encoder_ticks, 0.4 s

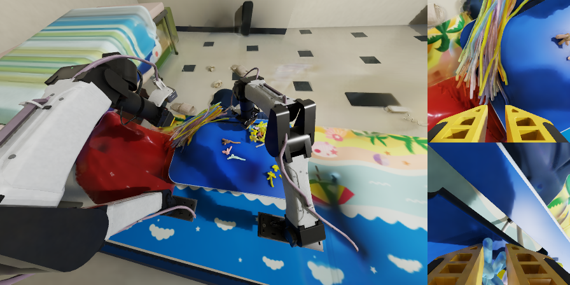R joints 24 146 128 -77 12 -24, 441 -66 18, 0 -21 -98, 75 -64 14, 17. L joints 14 78 75 -67 16 36, 297 256 211, 38 -18 -91, -43 -90 0, 15. Camera 48 7 562, 43 15 -89, 17 -98 -8
2326,3707,3503,1171,2179,1777,17,2203,2940,2905,1283,2231,2463,15

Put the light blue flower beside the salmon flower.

2321,3791,3724,1050,2178,1768,13,2203,2940,2905,1283,2231,2463,15
